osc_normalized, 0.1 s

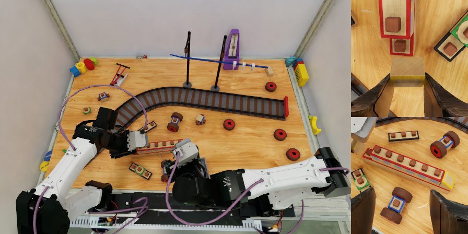R 99 33 241, 83 49 -26, 51 -86 0, 56. L 185 224 92, 21 -46 -87, -98 -15 -15, 31. Camera -178 10 953, 51 3 -86, 2 -100 -2

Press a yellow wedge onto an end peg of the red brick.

[0.000, 0.000, 0.000, 0.000, 0.000, 0.000, -0.28, 0.006, -0.006, -0.015, 0.000, 0.000, 0.000, 0.57]
